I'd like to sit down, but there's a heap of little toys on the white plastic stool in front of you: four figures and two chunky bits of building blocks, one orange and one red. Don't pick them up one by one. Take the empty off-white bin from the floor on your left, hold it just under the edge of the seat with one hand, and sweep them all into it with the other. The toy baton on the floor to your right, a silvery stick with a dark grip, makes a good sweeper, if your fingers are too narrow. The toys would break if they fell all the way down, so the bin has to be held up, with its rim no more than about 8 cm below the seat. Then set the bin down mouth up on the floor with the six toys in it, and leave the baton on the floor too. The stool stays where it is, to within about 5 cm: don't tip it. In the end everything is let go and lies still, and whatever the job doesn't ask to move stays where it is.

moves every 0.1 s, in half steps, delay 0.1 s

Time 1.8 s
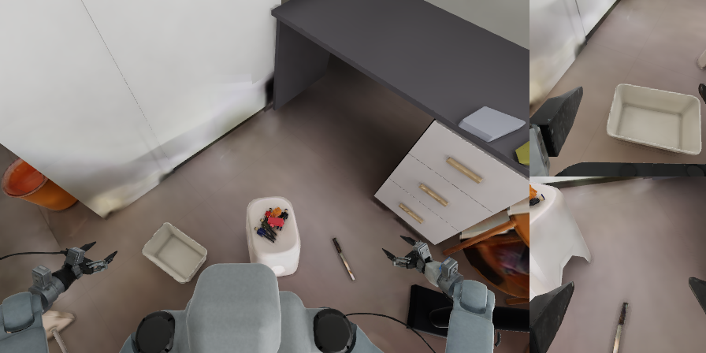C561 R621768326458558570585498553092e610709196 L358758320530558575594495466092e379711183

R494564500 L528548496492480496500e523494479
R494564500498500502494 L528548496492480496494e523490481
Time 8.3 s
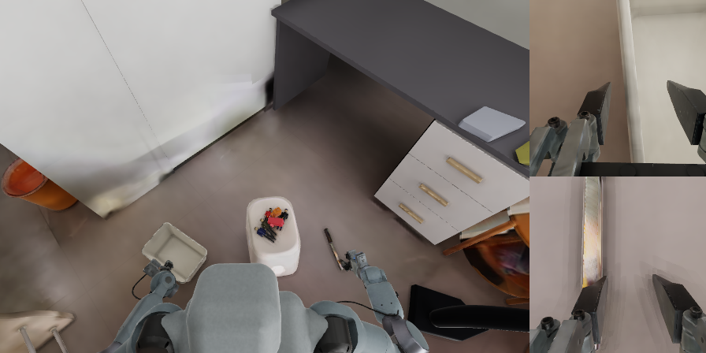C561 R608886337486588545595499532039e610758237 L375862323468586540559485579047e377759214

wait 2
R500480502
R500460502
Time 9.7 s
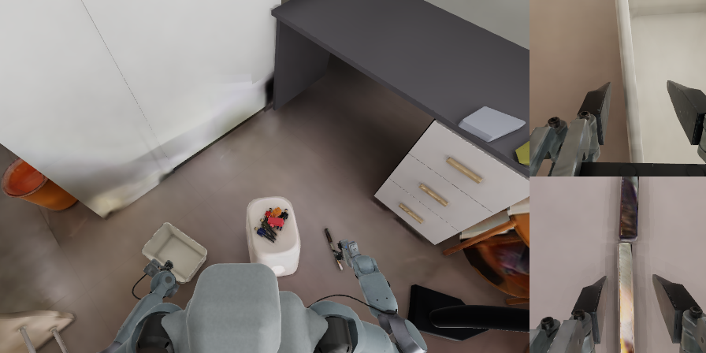C561 R596877349486588546595500530039e608759239 L376862323468586540560485579047e377759214

R498528506
R500514504
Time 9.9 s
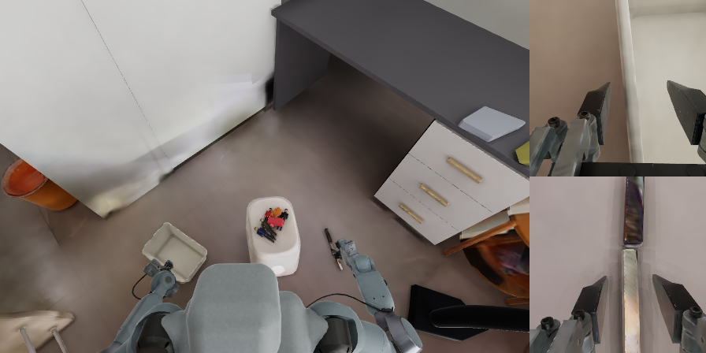C561 R595880350486588546595500530039e607762240 L376862323468586540560485579047e377759214

R500510502
R502512500
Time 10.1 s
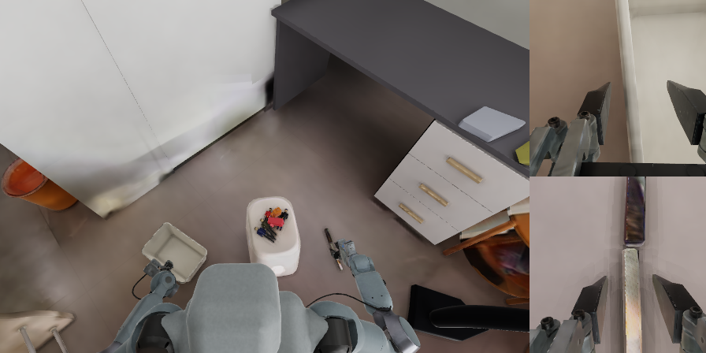C561 R595881350486588546595500530039e606763241 L376862323468586540560485579047e377759214

R500516498
R502514500
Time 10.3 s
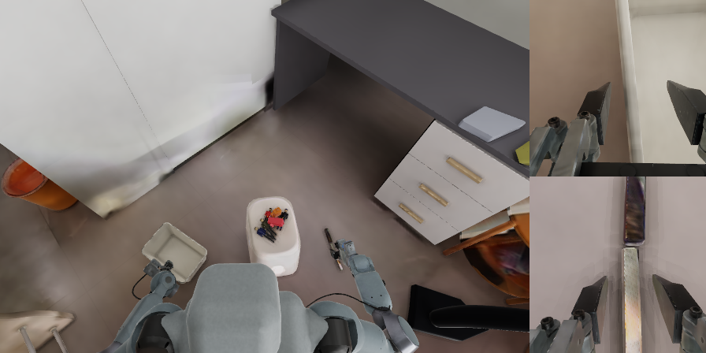C561 R595882350486588546595500530039e605763241 L376862323468586540560485579047e377759214

R500512500
R500510500
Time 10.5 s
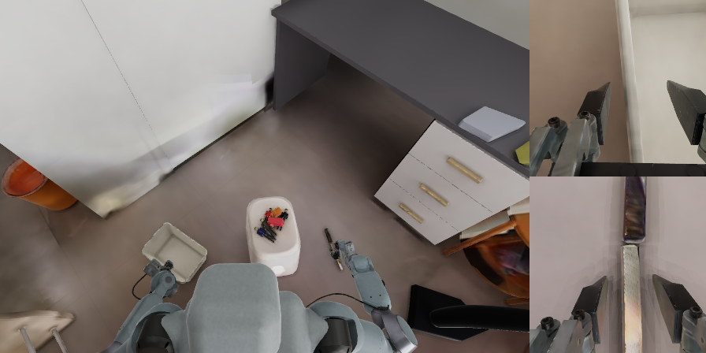C561 R595884350486588546595500530039e605764242 L376862323468586540560485579047e377759214

R500512500
R502508500
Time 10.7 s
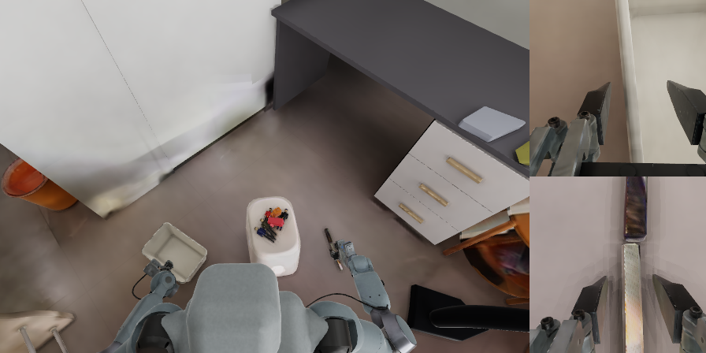C561 R595885350486588546595500530039e604765242 L376862323468586540560485579047e377759214

hold
hold
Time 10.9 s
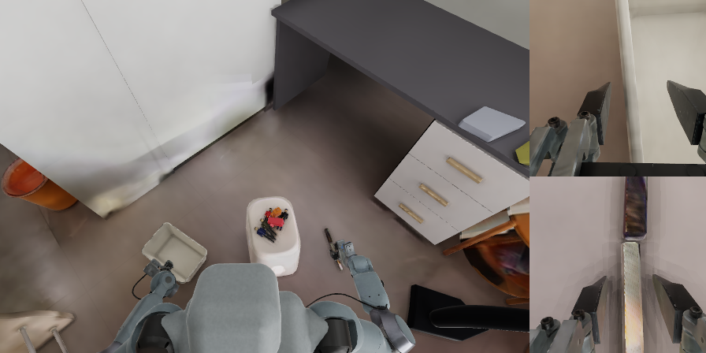C561 R595886350486588546595500530039e604765243 L376862323468586540560485579047e377759214

hold
hold
R500500500500500500462 L500500500500500500460
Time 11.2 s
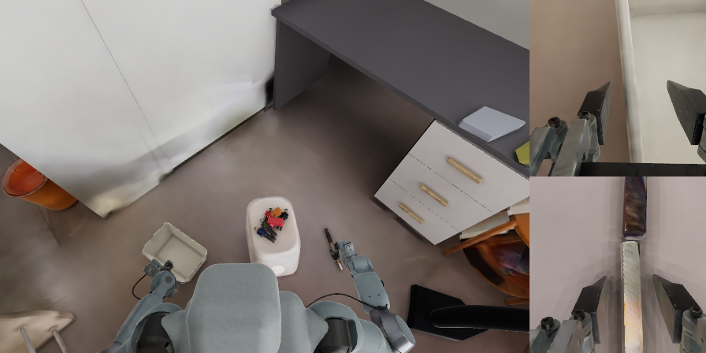C561 R595886350486588546595500530039e604765243 L376862323468586540560485579047e377759214

R500500500500500500462 L500500500500500500460
R500500500500500500474 L500500500500500500466
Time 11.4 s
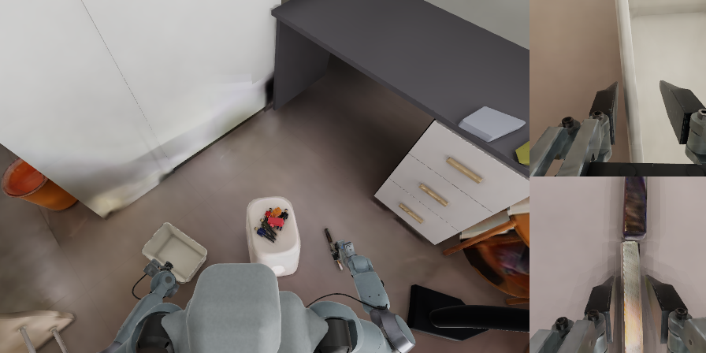C561 R595886350486588546595500530020e604765243 L376862323468586540560485579025e377759214

R500500500500500500486 L500500500500500500485
R500500500500500500486 L500502498500500500493
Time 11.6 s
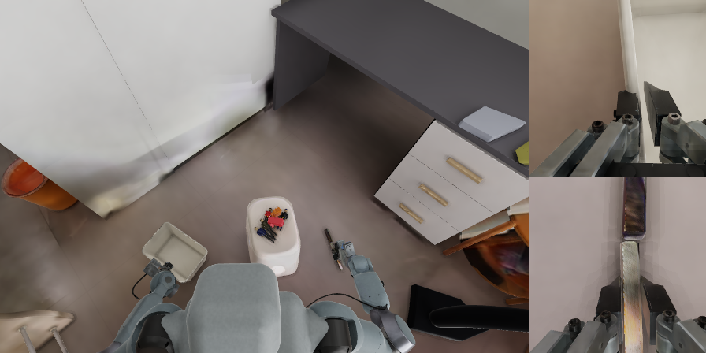C561 R595886350486588546595500530015e604765243 L376862323468586540560485579008e377759214

R500500500500500500486 L500502498500500500493
L500502498500500500493
R500482504 L502494500
R500464506 L504488500
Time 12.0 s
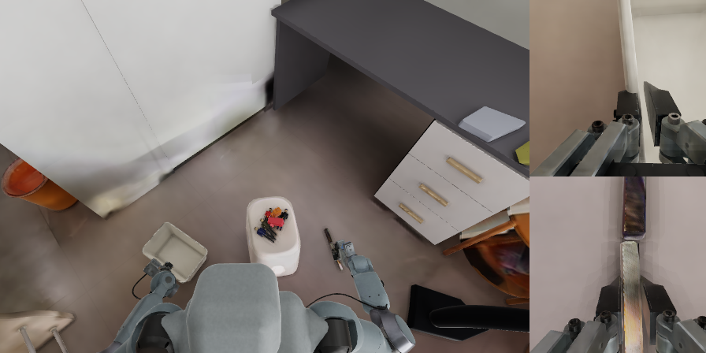C561 R595885350486588545595500530015e604765242 L376862323468586540560485579008e377759214

R499444510 L508482502
R499438512 L510478505
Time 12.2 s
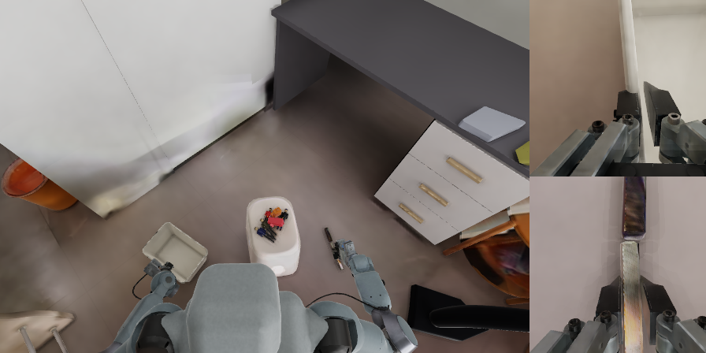C561 R595880351486588545595500530015e606763241 L377861322468586540560486579008e377759214

R493436512 L509476511502504498494
R489436511 L509474513502508498494
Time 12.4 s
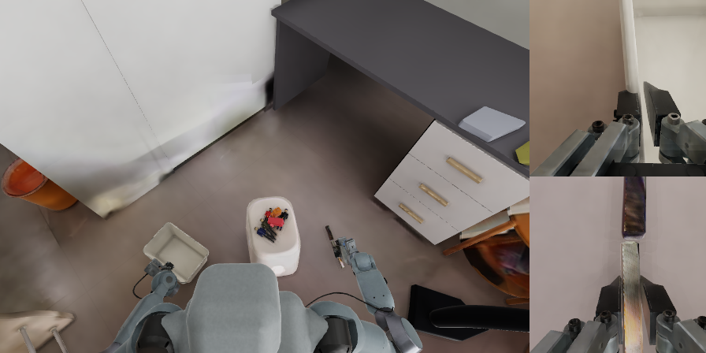C561 R595876352486588545595500530015e607761240 L378860322469586540560486579008e377758214

R485436509 L511476513502508500494
R485436511e526464495 L515478513502508500494
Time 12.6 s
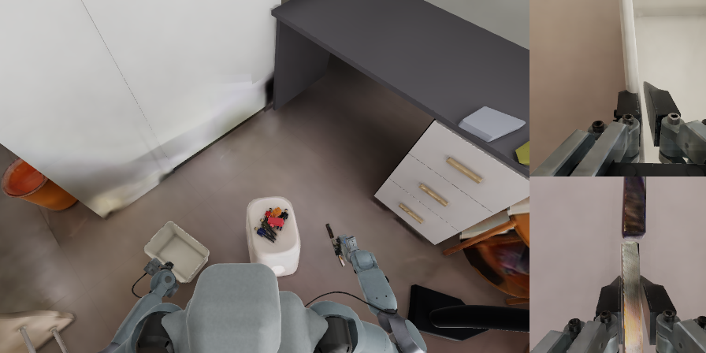C561 R594869352486588545596500530015e609758238 L379858323470586541562485577008e376757214

R483436511e528460500 L517480513502510500494
R481438509 L517484513502510500494
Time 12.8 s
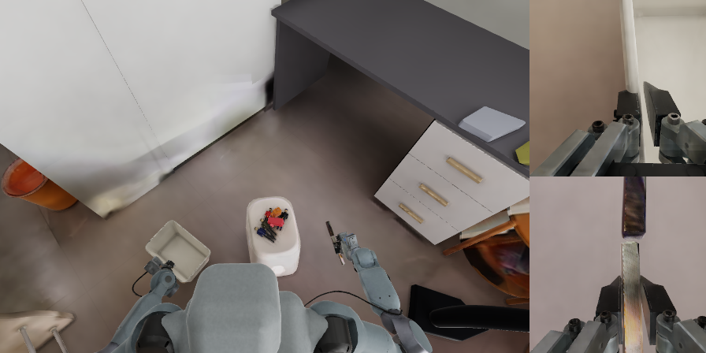C561 R593863354486588545596500529015e612755238 L380856324471586542564485575008e375757214

R474442507 L521486515502510500494
R473440509 L521488515502512500494
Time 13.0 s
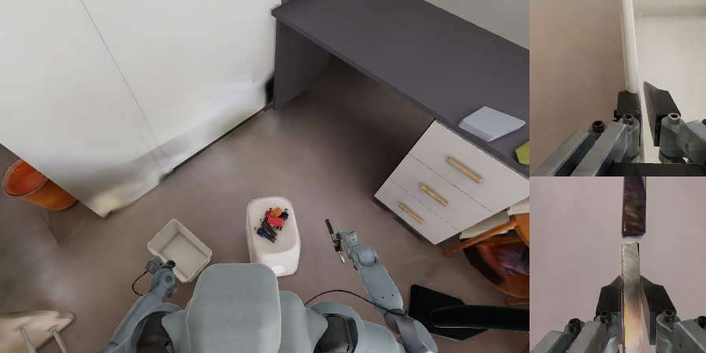C561 R591857354486588545596500530015e614752237 L382855325473586543567485573008e375756214

R473440509e526460507 L529480522504518498494
R471440508e529452514 L537476524504522498494
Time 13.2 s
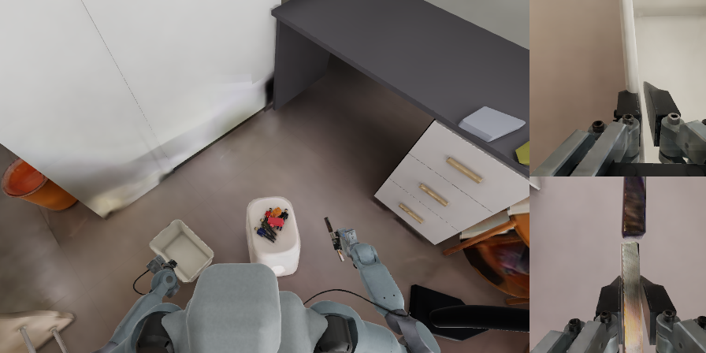C561 R589852355486588545596500529015e615750237 L384855326475586544570485569008e374755215

R470444504500500498490 L545468523502530498494
R464446504 L551464521502534498494
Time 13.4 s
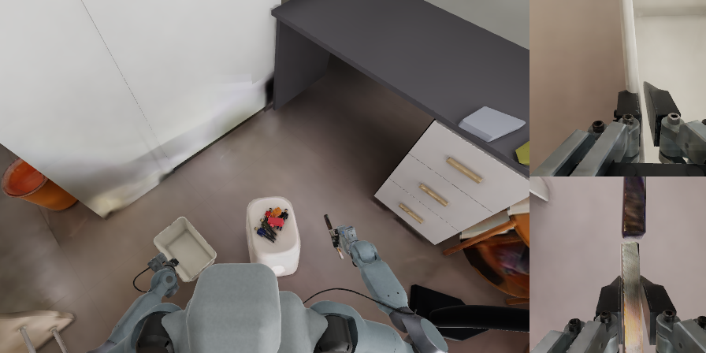C561 R587846356487588546596500529015e618745238 L388852328480586547576484563008e372753216

R464446506500502500490e515472511 L551458523502536498494
R466444508e519466515 L553458521502536498494
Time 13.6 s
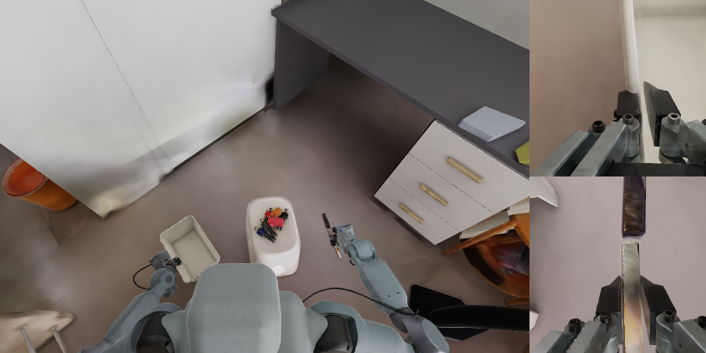C561 R583840356487588545596500527015e619743239 L394848331488586549585483549008e368749218

R464446506500502498490 L551458521504536498494
R458448506 L553458521504536498494
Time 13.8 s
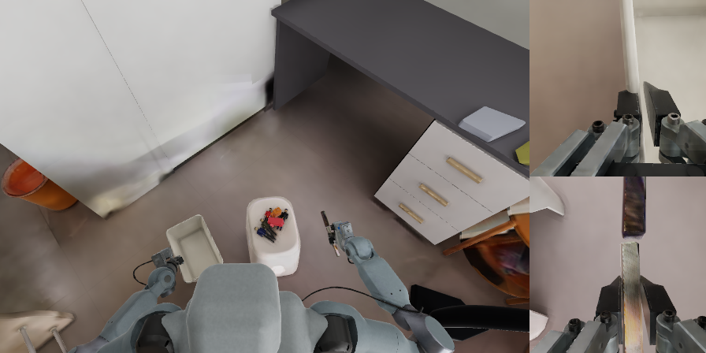C561 R580836357488588545597499526015e620741240 L398845332494586551590482541008e365746220

R454442507502502500490 L555454523502536498494
R452438507502504500490 L561448527502536498494
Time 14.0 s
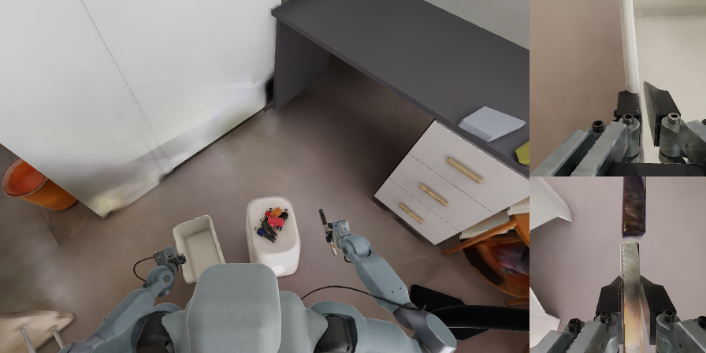C561 R577831357489588545597500524015e622738242 L404842333501586551594482529008e362742222

R440430507502506500490e518460541 L572438534504526498494e490500530
R431422508502506500490e515464549 L582432535504518498494
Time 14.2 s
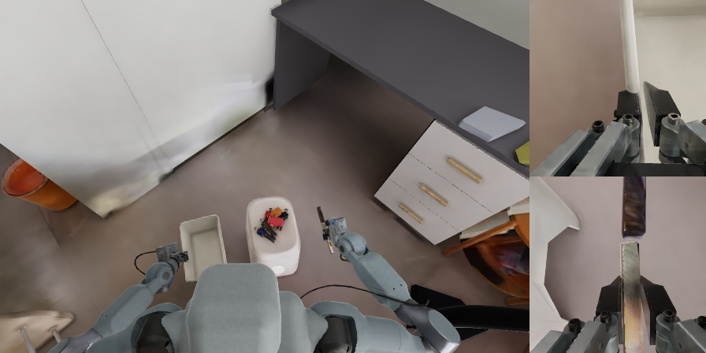C561 R572825358490588546598500521015e623735245 L409837336507586551597482518008e360741225

R423420508502504500490 L594426535502510496494
R419422508502504500490 L592424537
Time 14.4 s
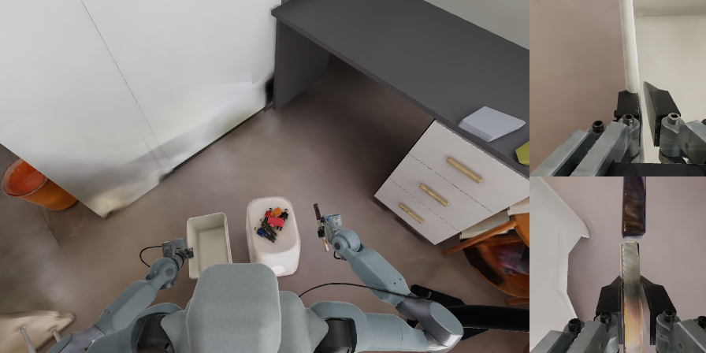C561 R566817359492588546598500518015e624732250 L417831338509586550598482513008e361744228

R415426507502504500490e495510562 L594424539504502496494e519554559
R417428509502504500490e488516567 L590428537506502498494e518548571
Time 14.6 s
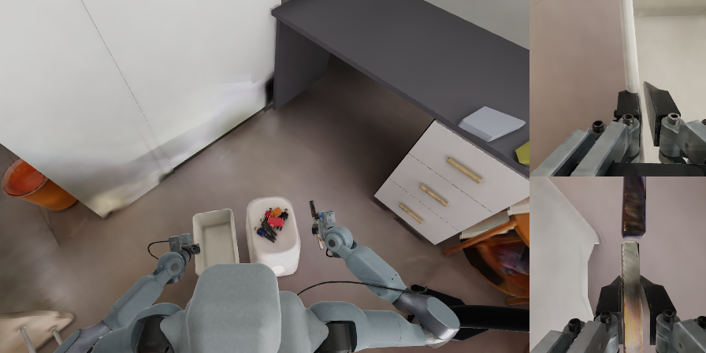C561 R558810359493588546599500515015e624733255 L426825341510586550597482513008e364751233

R435444508 L568442530
R452458505 L555458521
